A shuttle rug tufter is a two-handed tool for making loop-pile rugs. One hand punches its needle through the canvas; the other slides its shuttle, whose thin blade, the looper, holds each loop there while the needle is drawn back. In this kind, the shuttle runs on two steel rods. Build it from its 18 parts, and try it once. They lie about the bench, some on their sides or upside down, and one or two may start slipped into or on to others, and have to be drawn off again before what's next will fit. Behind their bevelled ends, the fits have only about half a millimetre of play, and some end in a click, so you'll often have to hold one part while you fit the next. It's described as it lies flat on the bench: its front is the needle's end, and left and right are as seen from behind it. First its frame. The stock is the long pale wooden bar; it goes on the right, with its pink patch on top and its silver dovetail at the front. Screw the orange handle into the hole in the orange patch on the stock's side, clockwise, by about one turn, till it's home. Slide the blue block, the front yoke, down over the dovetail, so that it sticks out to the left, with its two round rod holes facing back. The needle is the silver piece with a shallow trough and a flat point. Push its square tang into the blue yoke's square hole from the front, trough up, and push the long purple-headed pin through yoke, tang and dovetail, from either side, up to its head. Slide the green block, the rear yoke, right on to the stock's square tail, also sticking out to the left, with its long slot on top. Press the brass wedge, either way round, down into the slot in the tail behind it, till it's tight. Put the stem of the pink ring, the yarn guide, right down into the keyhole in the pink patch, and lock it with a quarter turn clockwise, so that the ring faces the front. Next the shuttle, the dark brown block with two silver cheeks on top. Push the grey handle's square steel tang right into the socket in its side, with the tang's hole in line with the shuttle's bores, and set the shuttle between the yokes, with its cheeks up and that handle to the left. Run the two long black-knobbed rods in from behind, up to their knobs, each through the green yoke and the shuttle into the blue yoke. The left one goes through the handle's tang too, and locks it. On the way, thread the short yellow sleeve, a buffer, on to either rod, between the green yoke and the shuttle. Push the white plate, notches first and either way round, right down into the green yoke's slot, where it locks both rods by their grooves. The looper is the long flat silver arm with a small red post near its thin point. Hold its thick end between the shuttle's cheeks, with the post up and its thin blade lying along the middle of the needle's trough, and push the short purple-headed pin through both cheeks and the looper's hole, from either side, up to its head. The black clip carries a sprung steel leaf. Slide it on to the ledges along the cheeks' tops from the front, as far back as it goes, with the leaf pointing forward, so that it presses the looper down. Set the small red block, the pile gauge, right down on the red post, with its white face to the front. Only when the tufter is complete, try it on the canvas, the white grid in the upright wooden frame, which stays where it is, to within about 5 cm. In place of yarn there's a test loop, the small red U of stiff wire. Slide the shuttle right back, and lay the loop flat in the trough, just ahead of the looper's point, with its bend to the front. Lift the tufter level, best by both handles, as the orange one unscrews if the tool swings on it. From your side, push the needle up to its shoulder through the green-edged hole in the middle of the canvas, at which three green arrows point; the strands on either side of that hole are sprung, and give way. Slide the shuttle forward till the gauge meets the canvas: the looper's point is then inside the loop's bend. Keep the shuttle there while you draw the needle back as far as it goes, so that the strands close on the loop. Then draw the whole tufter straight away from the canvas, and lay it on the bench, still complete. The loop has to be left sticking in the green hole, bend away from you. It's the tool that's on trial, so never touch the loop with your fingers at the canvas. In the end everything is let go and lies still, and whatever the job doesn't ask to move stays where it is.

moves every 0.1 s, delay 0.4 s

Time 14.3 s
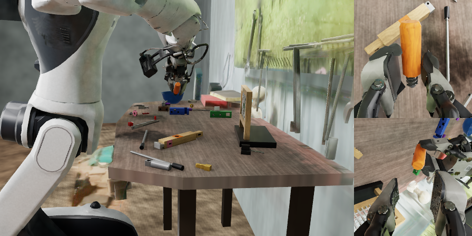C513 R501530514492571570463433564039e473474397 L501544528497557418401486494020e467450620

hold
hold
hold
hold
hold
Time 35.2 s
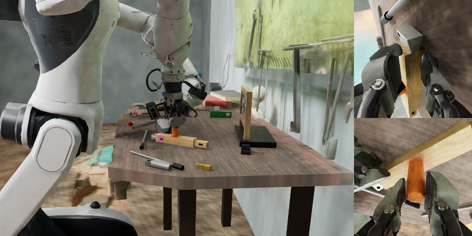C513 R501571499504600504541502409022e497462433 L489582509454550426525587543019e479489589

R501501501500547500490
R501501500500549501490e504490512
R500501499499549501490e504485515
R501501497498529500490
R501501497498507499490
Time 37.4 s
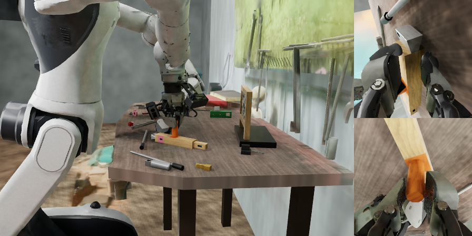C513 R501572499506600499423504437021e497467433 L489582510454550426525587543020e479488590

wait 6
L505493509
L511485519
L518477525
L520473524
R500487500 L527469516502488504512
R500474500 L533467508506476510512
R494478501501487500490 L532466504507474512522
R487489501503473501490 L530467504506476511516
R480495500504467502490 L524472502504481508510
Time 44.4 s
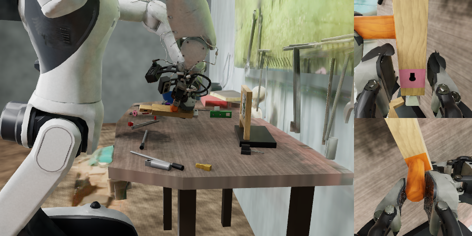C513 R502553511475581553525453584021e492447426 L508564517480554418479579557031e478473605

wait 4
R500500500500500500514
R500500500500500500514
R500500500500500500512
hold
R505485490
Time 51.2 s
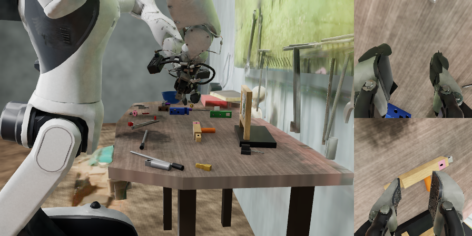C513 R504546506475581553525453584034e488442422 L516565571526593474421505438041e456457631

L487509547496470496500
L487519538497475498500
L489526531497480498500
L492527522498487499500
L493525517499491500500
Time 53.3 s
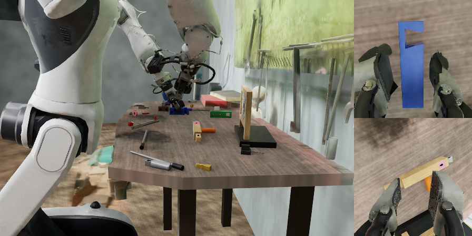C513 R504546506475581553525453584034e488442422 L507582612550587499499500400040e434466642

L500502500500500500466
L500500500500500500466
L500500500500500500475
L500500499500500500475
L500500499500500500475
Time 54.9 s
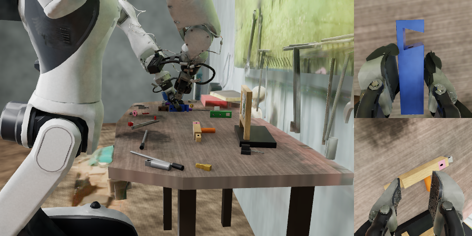C513 R504546506475581553525453584034e488442422 L507580611549587500499500400026e434466642

L506495462
L505496462
L506495462
L505495462
L506495462
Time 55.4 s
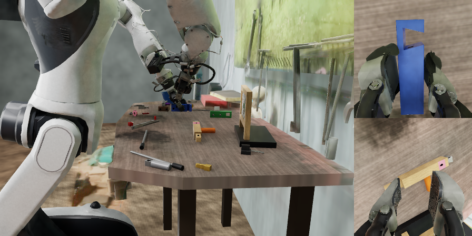C513 R504546506475581553525453584034e488442422 L510577594549587500500500400026e442467639

L505496462e527504482
L506495462e527503480
L507494463
L507495467
L505497471
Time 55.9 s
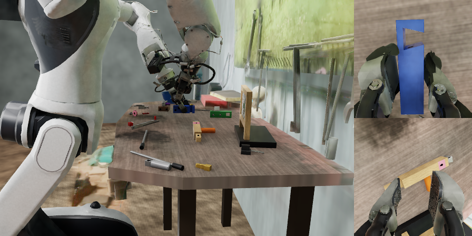C513 R504546506475581553525453584034e488442422 L512575576549587500500500400026e453471633

L504498480e516498484
L504499484e516495484
L505500488
L504501489
L503501491
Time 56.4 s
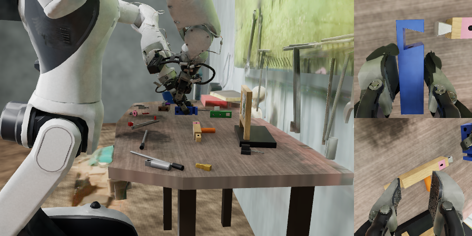C513 R504546506475581553525453584034e488442422 L514573559549587499499500400026e464474624

L503501493e512491488
L503500495e512488487
L505501497
L504503497
L502505497e509494489
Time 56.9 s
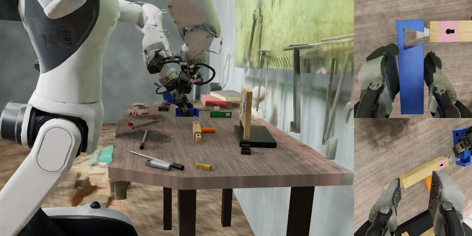C513 R504546506475581553525453584034e488442422 L515573553549587499499499400026e469474618

L501504498e510489488
L503501501
L503499502
L502499502
L502500502
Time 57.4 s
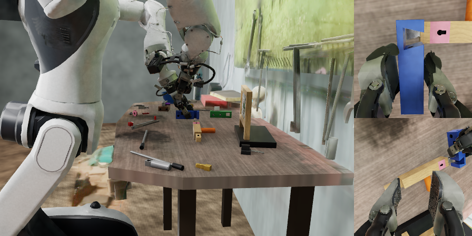C513 R504546506475581553525453584034e488442422 L515575550549587499499499400026e473471613

hold
hold
hold
hold
hold
hold
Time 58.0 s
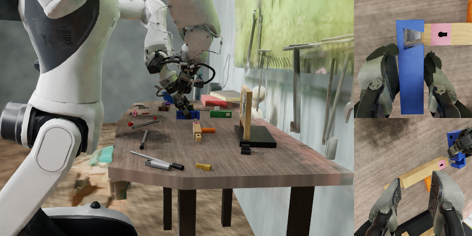C513 R504546506475581553525453584034e488442422 L516575551550587499499500400026e475469611

L500501500
L500502500
L500503500
L500505500e508489488
L499505500e510486485
L502503501
L501504501
L500504500
L499504500e507491488
L500504499e508489485
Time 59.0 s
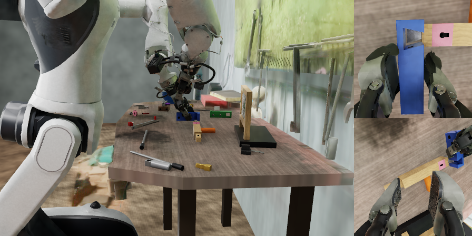C513 R504546506475581553525453584034e488442422 L516577551549587499499500400026e477466608

L500502501
hold
hold
hold
L500502500
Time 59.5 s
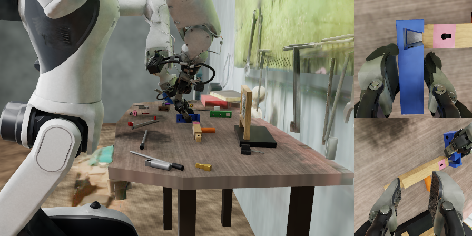C513 R504546506475581553525453584034e488442422 L516579551549587499499500400026e479464604

L500505500
L500508500
L499510500e505500488
L499507500e506497487
L500505501
L501505500
L500507500501500499490
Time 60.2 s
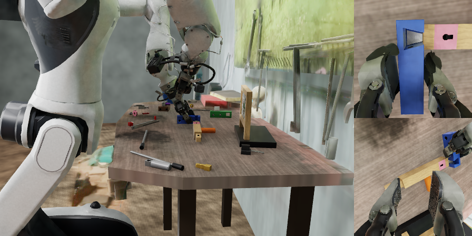C513 R504546506475581553525453584034e488442422 L516581551550587499499500400026e479465603

L499507500
L498508500e504501490
L499505500e503498491
hold
hold
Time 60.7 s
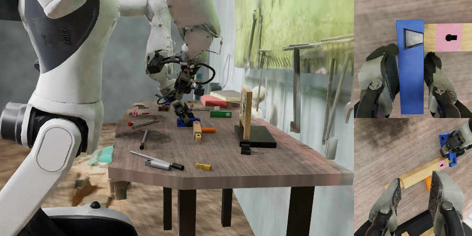C513 R504546506475581553525453584034e488442422 L516583551550586500499500400026e481465600

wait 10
R503498503501505504500 L500501500500500500514
R506496506502511509500 L500500500500500500510
R512493509504519514500 L500500500500500500508
R515492512505524517500
R518493514506528520509 L499482499
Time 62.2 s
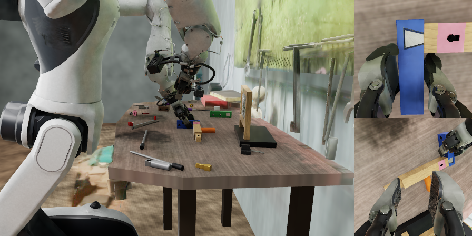C513 R504546507474580553527453584034e488443422 L516585551551586500499501400026e482465597

R519494515507530522509 L500465499e498467502
R519502514506530522512 L491463516499499502500e492458513
R518508514506529521508 L479471535500499505500
R515522512506526519508 L470480547500498507500
R513532510505523517500 L471481545499497507500
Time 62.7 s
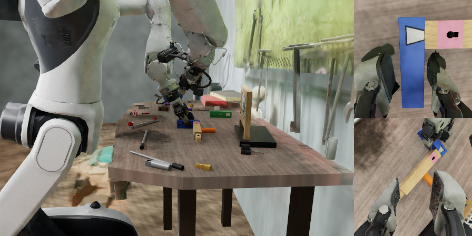C513 R511542513477568570570462561039e488449419 L516581551550587500499501400035e481462599

R508544507503517514500 L470485546500497507500
R506549507502513511500e508542510 L471487546500497507500
R504549506502510508500e505542511 L469492548499497507500
R503546505502508507500 L469495549499497507500
R502537505501506505500 L468498549500496507500
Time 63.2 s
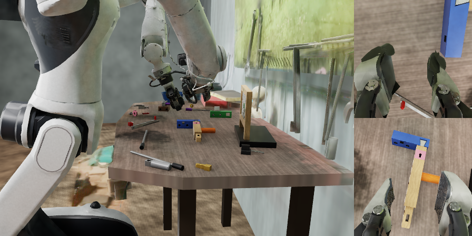C513 R519551519493554584598487517051e491461418 L504569568541591500502500400035e472444610

R502530504501504503500 L469499548500496507500
R501515503 L468499548500497508505
R500506501 L469499549500497507505
L470499550500497507505
R501499502 L469501550500496507500
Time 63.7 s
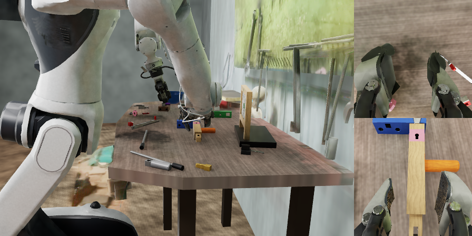C513 R522572521499551586600499501051e493478423 L488566591529596500506499400035e458433621

L470503550500496507500e484496508
L469506549500497507500e487501509
L471511547500497507500
L471515545501497507500
L473517541501497506500
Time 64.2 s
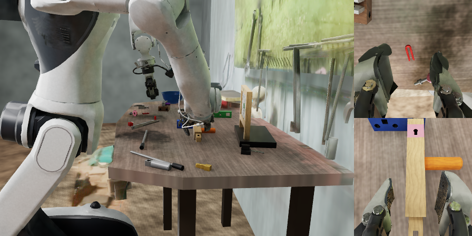C513 R522574521500551586600500500051e493480425 L472567615516599500510498400040e449427624

L474518537500497506500
L480516529500498505500
L484513523500499504500
L492507511
L497503504
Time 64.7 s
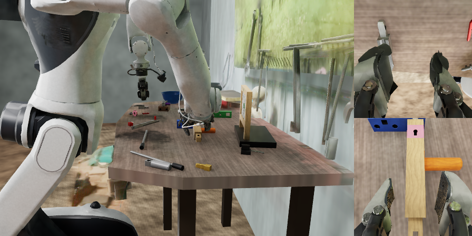C513 R522574521500551586600500500051e493480425 L458573636504600500514499401040e446431629

hold
hold
hold
hold
hold
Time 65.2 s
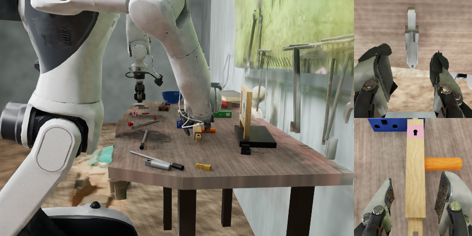C513 R522574521500550586600500500051e493481425 L453577644500600500515500401040e445436632

hold
R500505500500500501495 L499506499500500500496
R500510500500500501495 L499510500
R499509499 L499508500
R499508499500500500493 L500507501500500499493
R499508500500500500494 L500507500500501499494
R499508500 L499508500
R499507499 L500507500
R500505499 L500505501
R500506499500500500493 L501505501500500500493
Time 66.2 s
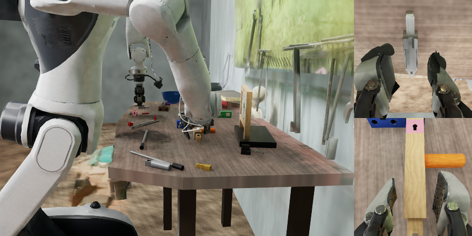C513 R522578521500550587600501500044e493483426 L453581643500600499515499401034e445439633

R500507500500500500493 L501506500500500500493
R499506500 L500505500
R499503500500500500464 L499502500500500500474
R499502499500500500464 L500500501500500500475
R499502499499500500473 L500500501500500500485
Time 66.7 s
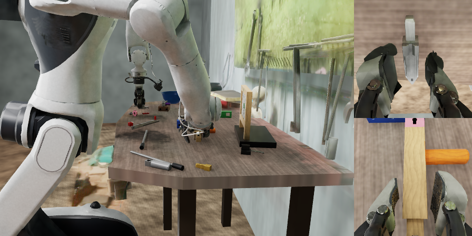C513 R522581521500550587600501500038e493485428 L453584643500600499514499401028e445442634

R499502499499500500473 L500500500500500500485
R499502499499499500473 L500500500500500500485
R499501499
R499501499
R499501499
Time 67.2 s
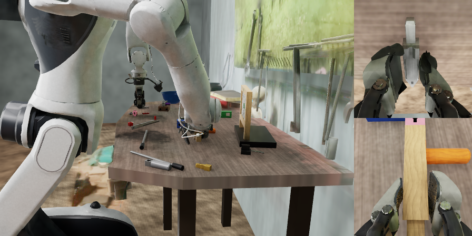C513 R522581522500550587600501500028e493486428 L452585643500600499514499401016e445442634

R499501499
R499501499
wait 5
L500489500
L500478500
L513471485500510500490
L525469469501521500490
L533472459500526499490
L533476457500527499490
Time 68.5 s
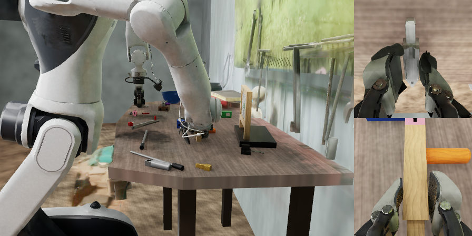C513 R522581522499550587600501500028e493486428 L452582643500600499514499401016e446440633

L533483456500528500490
L534488454500528500490
L535494453500529500490
L534498452500530500490
L534500452499530500490
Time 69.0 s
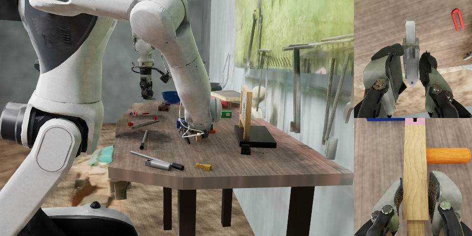C513 R522581522499550587600501500028e493486428 L465569627500600500476500403016e453428622

L534500453499530500490
L535501453500529500490
L535502453500529500490
L535506453500529499490e520512472
L535510455500529499490e520516472
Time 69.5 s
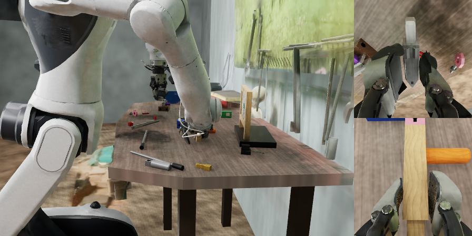C513 R522581522499550587600501500028e493486428 L482567604500600499431499428016e465426607

L532515456500527500490
L531518458500525500490
L525520465500521500490
L520521473500516499490
L512519484500510500490
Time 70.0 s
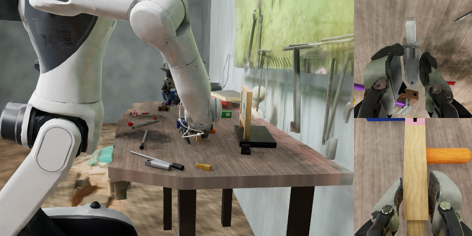C513 R522581522499550587600501500028e493486428 L499570582499600500404499471016e475431593

L506516490499505500490
L503509496
L501503497
L501500498
hold
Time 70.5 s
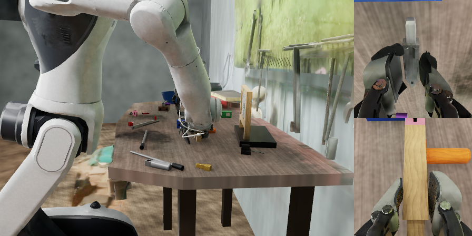C513 R522581522499550587600501500028e493486428 L509579569500600500400500500016e482441582

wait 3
L500500498501500500490
L499500497
L499500496501499501490
L499500496
L500500495
L499500495
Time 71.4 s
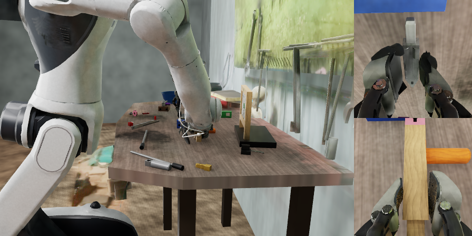C513 R522581521499550587600501500028e493486428 L509580567500600500400500501016e483443581

L499500495
L499500494
L500500494
L500500495
L500500497
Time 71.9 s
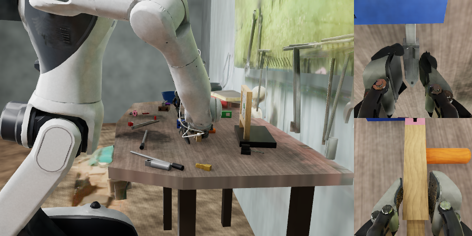C513 R522581521499550587600501500028e493486428 L509580565499600500400499500016e483443580

L500500498
hold
hold
hold
L500500498
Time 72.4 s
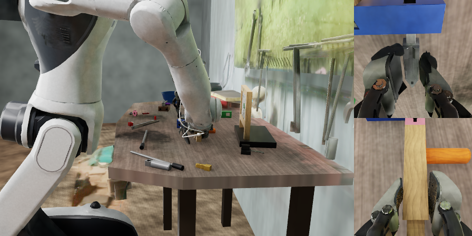C513 R522581521499550587600501500028e493486428 L509580563499600500400499500016e483444578

L500500496
L500500494
L500500493500499501490
L500500495
L500500496
L500500496
L500500497
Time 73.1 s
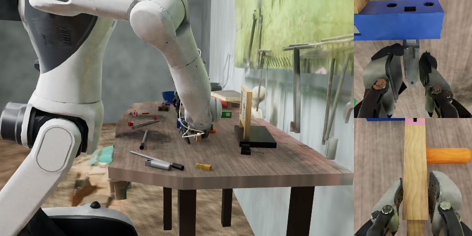C513 R522581521499550587600501500028e493486428 L509580561498600501400498499016e483444578

L500500498
L500500498
L500500498
L500500498
hold
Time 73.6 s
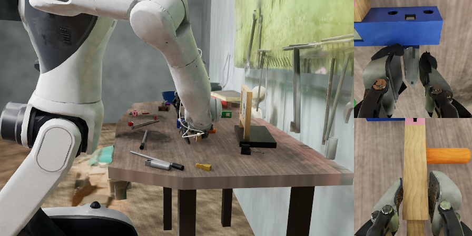C513 R522581521499550586600501500028e493486428 L509580560498600501400498499016e483444577

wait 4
L500500499500500500514
L500500500500500500510
L500500500500500500508
hold
L500483502
L501465502
L504468523499488498500
L505482544499475497500
L503491558499469497500
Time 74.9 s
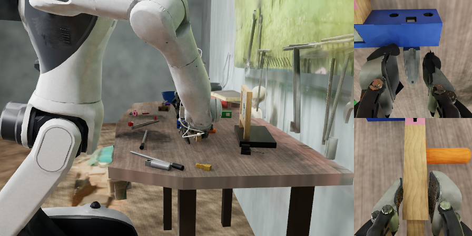C513 R522581521499550586600501501028e493486428 L508579559498600501400498499025e483443578

L503492557498469497500
L502495557498469497506
L502497557498468497506
L502499557498468497507
L502499557498468497505
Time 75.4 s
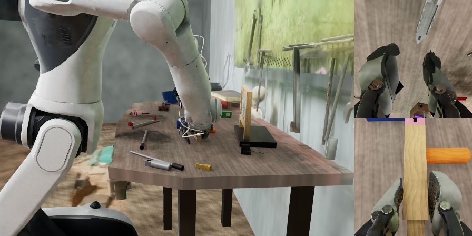C513 R522581521499550586600501501028e493486428 L511569573503600497406501466025e478434589

L503501557497468497506
L502503557497468497500e481510537
L501509556498470497505
L500513553498471498500
L499518547498474498500
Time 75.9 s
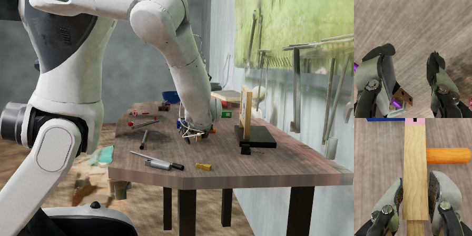C513 R522581521499550586600501501028e493486428 L514568599512599495439503421034e471434606

L499521542498477498500
L497520531498482499500
L498516524499487500500
L498509513499493500500
L496504506
